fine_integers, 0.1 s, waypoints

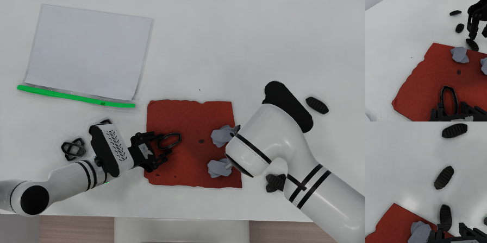R 295 -219 51, 0 1 -100, -76 -65 0, 31. L 296 -23 22, 30 -53 -79, -87 -49 0, 36. Camera 282 -191 843, 9 14 -99, 3 -99 -14
29523,-21900,5077,-28481,13117,24,3089,29599,-2270,2211,23343,-13613,7975,3584

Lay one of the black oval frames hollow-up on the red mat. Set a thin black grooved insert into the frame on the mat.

29561,-21912,5085,-28413,13244,-40,3190,29641,-1762,1929,22810,-13077,8921,2148
